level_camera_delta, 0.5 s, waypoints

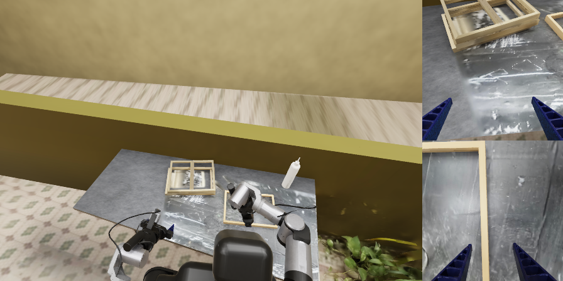R 258 1163 517, 38 92 -4, -10 -1 -100, 54. L -212 1091 479, 29 56 77, 93 1 -36, 103. Camera 1245, 2 71 70, 100 -3 0

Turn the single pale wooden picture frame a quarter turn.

R493455474501499510506
